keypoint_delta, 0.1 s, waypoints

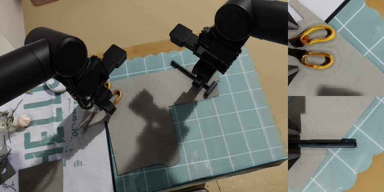R 177 736 325, 0 100 0, 63 0 77, 33. L -131 742 246, 0 100 0, 83 0 -56, 65. Camera 756, 0 94 35, 100 0 0

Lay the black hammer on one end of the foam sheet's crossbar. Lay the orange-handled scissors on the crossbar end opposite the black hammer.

R501488500496501496500501504 L499489500505499497498500502
